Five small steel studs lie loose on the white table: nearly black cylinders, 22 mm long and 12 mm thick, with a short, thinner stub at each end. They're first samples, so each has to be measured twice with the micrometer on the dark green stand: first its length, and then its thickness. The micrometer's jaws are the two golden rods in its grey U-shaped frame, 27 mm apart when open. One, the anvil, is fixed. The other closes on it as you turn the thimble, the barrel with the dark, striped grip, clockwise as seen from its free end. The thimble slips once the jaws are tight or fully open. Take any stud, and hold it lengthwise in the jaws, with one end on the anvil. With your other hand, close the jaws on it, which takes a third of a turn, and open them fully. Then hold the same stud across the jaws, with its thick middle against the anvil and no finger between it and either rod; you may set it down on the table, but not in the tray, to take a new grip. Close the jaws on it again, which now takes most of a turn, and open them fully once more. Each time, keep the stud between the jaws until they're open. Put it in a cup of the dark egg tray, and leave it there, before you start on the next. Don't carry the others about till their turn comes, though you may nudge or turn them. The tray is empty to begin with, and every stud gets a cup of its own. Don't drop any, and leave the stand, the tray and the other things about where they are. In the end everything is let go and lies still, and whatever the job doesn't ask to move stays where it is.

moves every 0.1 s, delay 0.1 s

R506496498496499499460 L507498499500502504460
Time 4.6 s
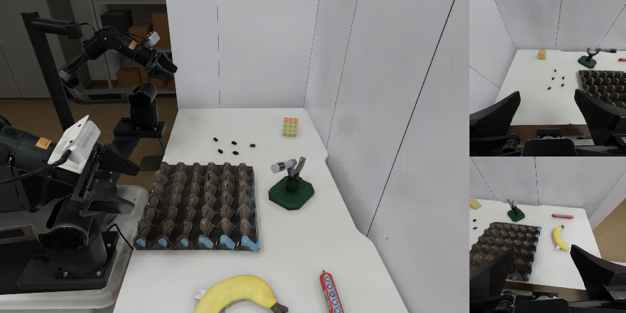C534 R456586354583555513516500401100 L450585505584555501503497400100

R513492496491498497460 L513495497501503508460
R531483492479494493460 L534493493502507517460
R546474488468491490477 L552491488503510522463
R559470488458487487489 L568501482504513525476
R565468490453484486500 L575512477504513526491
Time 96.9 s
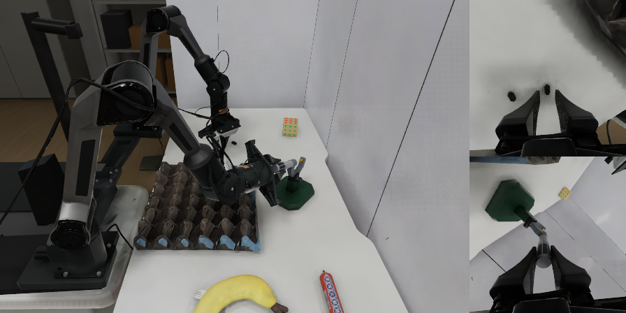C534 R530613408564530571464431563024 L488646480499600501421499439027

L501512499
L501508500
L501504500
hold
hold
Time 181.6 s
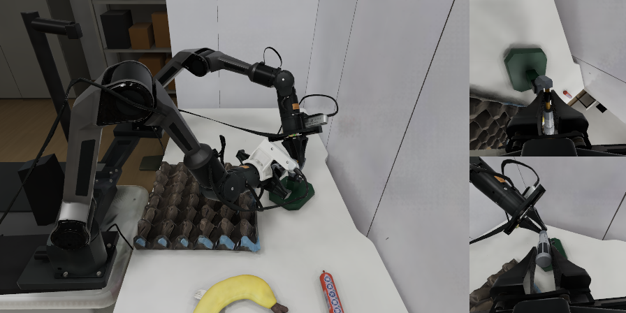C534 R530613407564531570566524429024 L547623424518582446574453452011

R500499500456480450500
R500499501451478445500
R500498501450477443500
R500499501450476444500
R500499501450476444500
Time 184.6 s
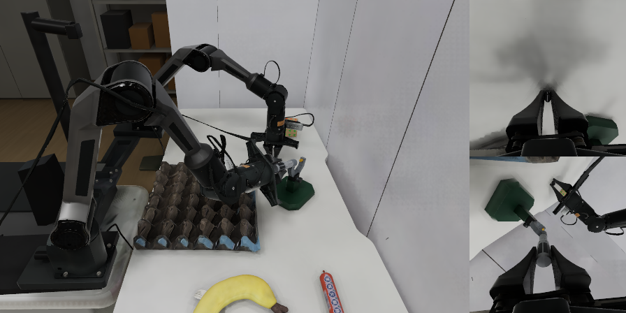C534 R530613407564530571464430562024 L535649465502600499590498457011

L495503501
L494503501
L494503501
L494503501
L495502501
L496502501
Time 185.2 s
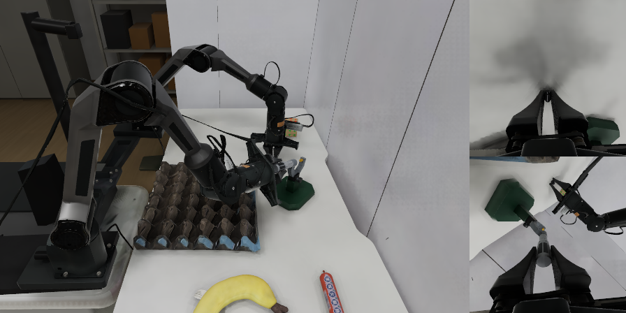C534 R530613407564530571464430562024 L535650465502600499590498457011

L497501500
L498500500
hold
L498500500
hold
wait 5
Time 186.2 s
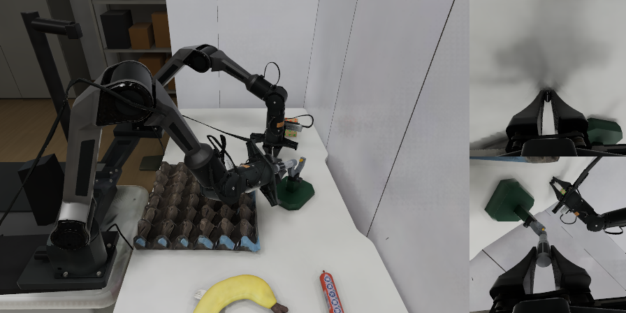C534 R530613407564530571464430562024 L534650465500600500590499457011

hold
L500500499500502500524
L500500499500503500524
L500500499500521500518
L501500500500539500500
L501499500500558500500
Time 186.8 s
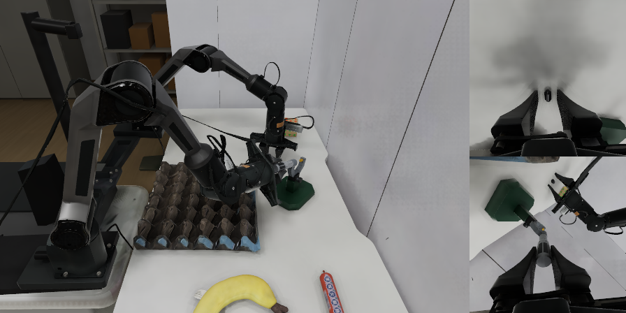C534 R530613407564530571464430562024 L534650465500600500585500447034

L501499500499568499500
L502499500499573499500
L502499501499575499500
L502499500499568500500
L502499500499560500500
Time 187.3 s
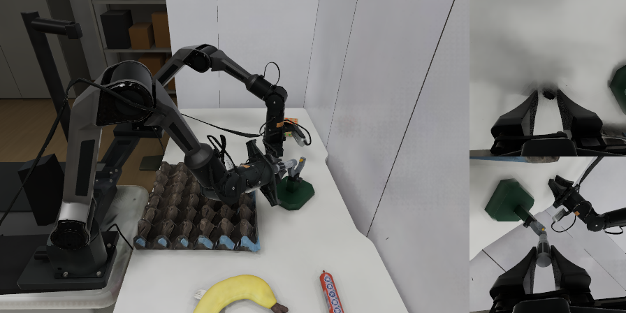C534 R530613407564530571464430562024 L534650466499600500506500400034

L503499500498542500500
L504499500498528500500
L504499499498513499500
L504499499498505499500
L505499499
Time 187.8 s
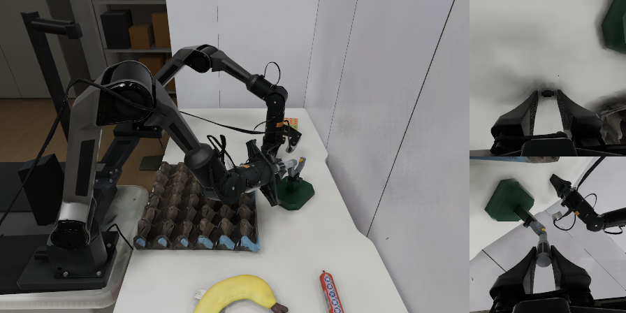C534 R530613407564530571464430562024 L533650466497600501457499410034

L505499499
L505499499
L505499499
L505499499
L503499499
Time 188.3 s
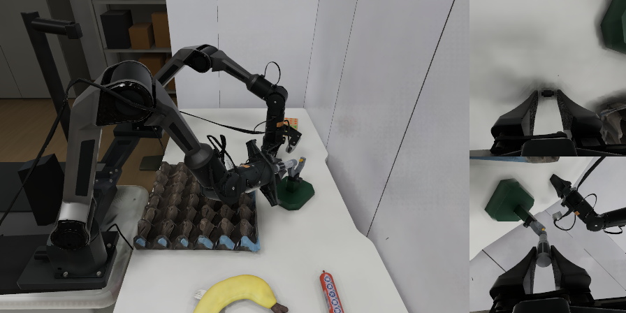C534 R530613407564530571464430562024 L533650466497600500457498410034

L502500499
hold
hold
L501500500500500500476
L501500500500500500476
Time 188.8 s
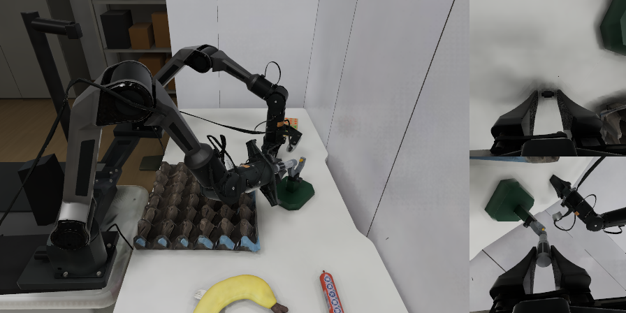C534 R530613407564530571464430562024 L534650466497600499457498410029

L501500500500500500486
L500500500500500500490
L500490500500499500490
L500481500499498500490
L502464492493484498490
L504449484488471497490
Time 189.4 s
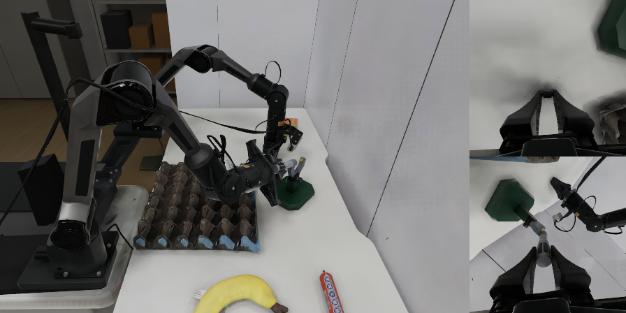C534 R530613407564530571464430562024 L534648465498600498458497409021

L507442473482459498490
L508443466479453500490
L509449460476451503490
L510453456475451505490
L511458452474452508490
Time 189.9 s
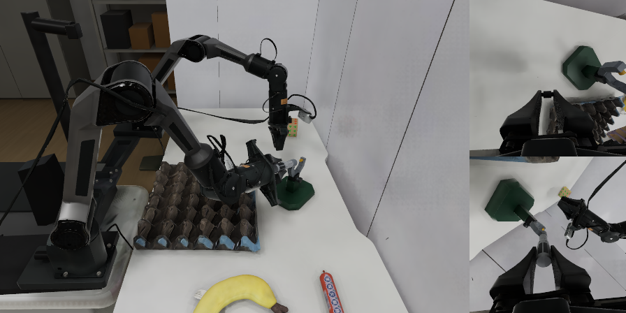C534 R530613407564530571464430562024 L537629454506597475513474404021

L513461448473453509490
L513467448474459510490
L513473450475464510490
L512484456482475508490
L511496461488483506490
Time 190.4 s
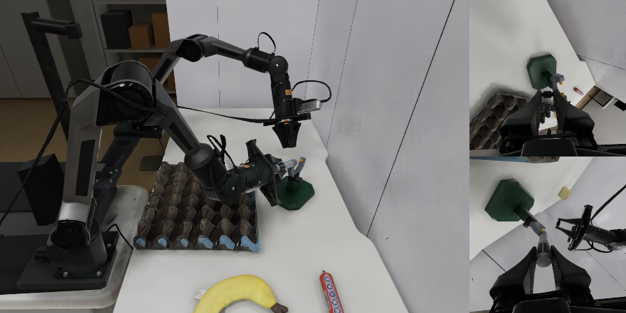C534 R530613407564530571464430562024 L542617435516586451566454441021

L507504472494491504490
L504506480497496502490
L502503489
L501500493
L501497495
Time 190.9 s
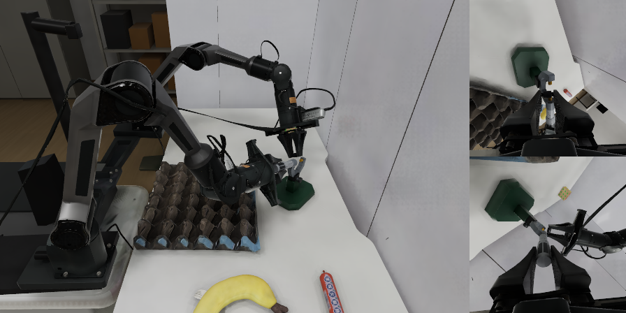C534 R530613407564530571464430562024 L545619427517583447575454452021

L501496495
L500497495
L499497496
L499498497
L500498498
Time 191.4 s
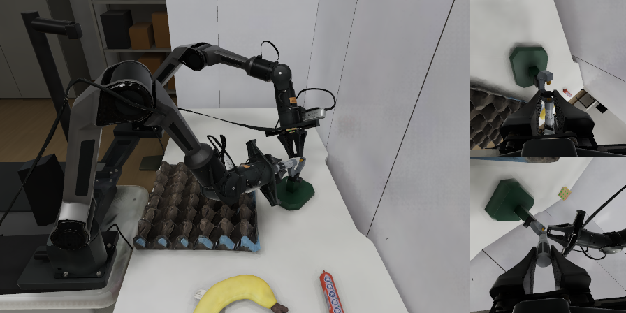C534 R530613407564530571464430562024 L545619426518583447574453452021

hold
hold
hold
L501503498
L502507495
L503509494
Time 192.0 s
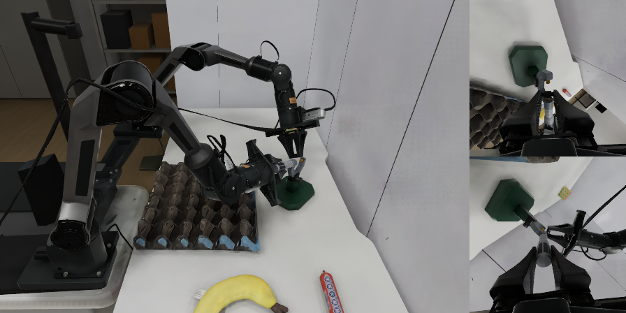C534 R530613407564530571464430562024 L545619425518583447574453452021

L503511494
L502509496
L502506498
L504504501
L506504504
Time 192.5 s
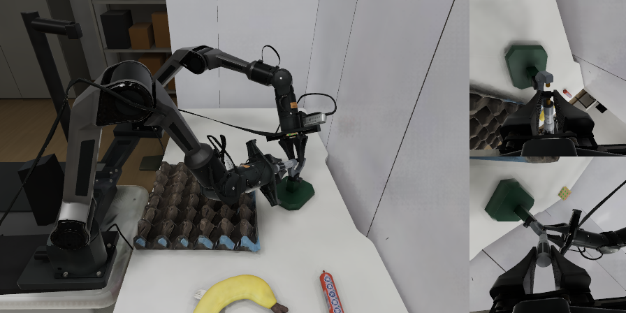C534 R530613407564530571464430562024 L546622423518583446574453452021

R499500500516508518500 L506505506
R500500500533515536500 L505506507
R499501500546521551500 L503505507
R500500499551523556500 L502504506
R500500499552523557500 L501503504
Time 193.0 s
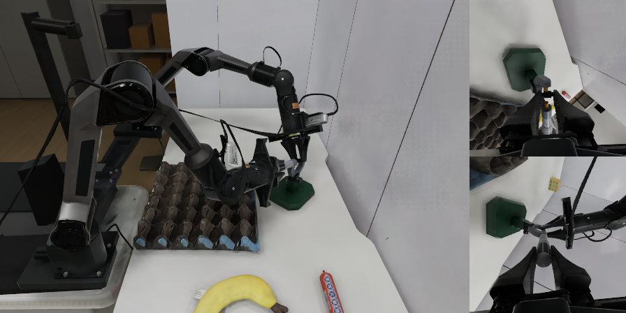C534 R531613407564531570503407538024 L547622424519582446574452453021

R499500500552524557500 L500503504
R499500500553524558500 L499504504
R499500500553524558500 L499504504
R500499500553524558500 L499504504
R500499500553524558500 L499503503
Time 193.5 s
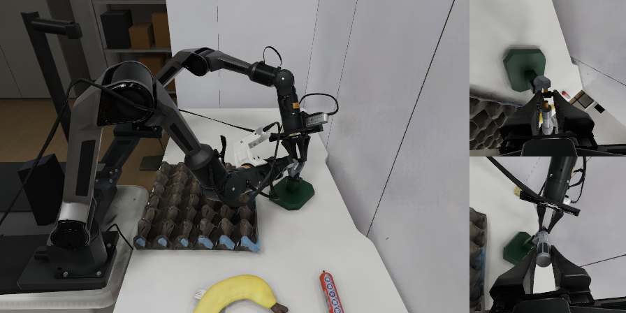C534 R531613407564531570571440463024 L548622424519582446574452453021

R500499499553524557500 L500502502
R500499499553524557500
R500499499553524557500
R500499499553525557500
R500499499553525557500
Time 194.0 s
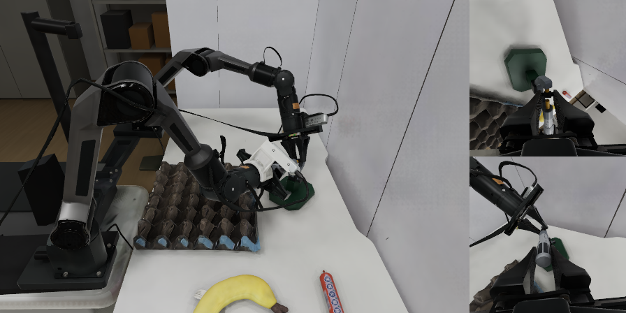C534 R531613407563531571559540430024 L547623424518582446574453452021

R501499499552525558500
R501499499552525558500
R501499499552525558500
R501500498535517539500
R501500498518510520500
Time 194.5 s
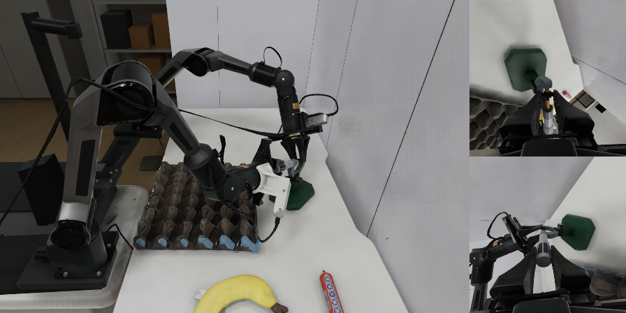C534 R530613407563530571482595476024 L547623424518582446574453452021

R501500498506504506500
R501500498502502502500
hold
hold
R501500499500501500519
